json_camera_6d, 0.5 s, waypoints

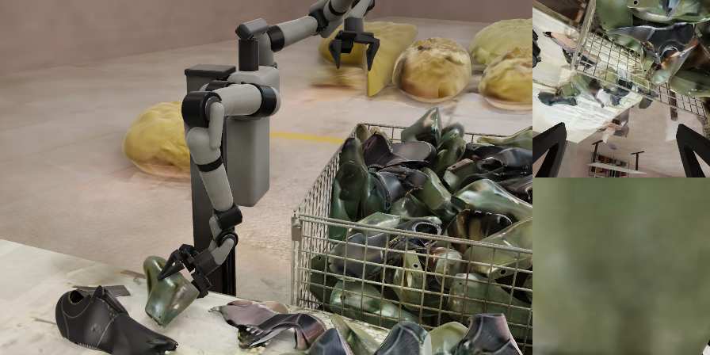R -246 282 1580, -81 56 -16, 43 75 50, 82. L 251 -320 1770, -1 99 -14, 99 4 16, 89. Base. Camera 881, 0 -94 -34
{"right": {"position": [-0.246, 0.282, 1.580], "rotation": [-0.401, -0.340, 0.851, 0.426, 0.753, 0.502], "gripper": 0.082}, "left": {"position": [0.251, -0.320, 1.770], "rotation": [-0.168, 0.138, 0.976, 0.986, 0.038, 0.164], "gripper": 0.089}, "base": [0.000, 0.000, 0.000]}

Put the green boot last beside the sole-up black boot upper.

{"right": {"position": [-0.246, 0.292, 1.583], "rotation": [-0.401, -0.340, 0.851, 0.422, 0.756, 0.501], "gripper": 0.042}, "left": {"position": [0.251, -0.320, 1.770], "rotation": [-0.167, 0.139, 0.976, 0.986, 0.037, 0.164], "gripper": 0.090}, "base": [0.000, 0.000, 0.000]}
